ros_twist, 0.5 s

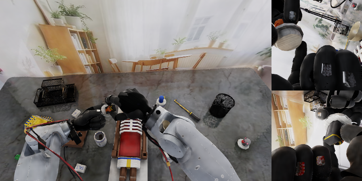R 421 73 244, -2 85 -53, -87 -27 -41, 23, tips -12 -136 214, -1 -158 197, -6 -114 116, 1 -118 100, 4 -112 83. L 422 93 218, -9 -69 72, 56 -63 -53, 40, tips -22 140 199, -12 186 191, -14 134 98, -5 130 90, 3 129 80. Camera 98 -12 714, 66 -1 -75, -1 -100 0

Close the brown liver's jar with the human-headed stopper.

right_twist: {linear: {x: 0.000, y: -0.001, z: 0.000}, angular: {x: 0.00, y: -0.01, z: 0.00}}
right_gripper: {position: 0.000}
right_thumb: {thumb_x: 0.000, thumb_y: 0.000, thumb_z: 0.000}
right_index: {index_x: 0.000, index_y: 0.000, index_z: 0.000}
right_middle: {middle_x: 0.000, middle_y: 0.000, middle_z: 0.000}
right_ring: {ring_x: 0.000, ring_y: 0.000, ring_z: 0.000}
right_little: {little_x: 0.000, little_y: 0.000, little_z: 0.000}
left_twist: {linear: {x: 0.000, y: 0.000, z: 0.000}, angular: {x: 0.00, y: 0.00, z: 0.00}}
left_gripper: {position: 0.060}
left_thumb: {thumb_x: -0.025, thumb_y: -0.019, thumb_z: 0.004}
left_index: {index_x: -0.023, index_y: 0.030, index_z: 0.007}
left_middle: {middle_x: 0.000, middle_y: 0.000, middle_z: 0.000}
left_ring: {ring_x: 0.000, ring_y: 0.000, ring_z: 0.000}
left_little: {little_x: 0.000, little_y: 0.000, little_z: 0.000}
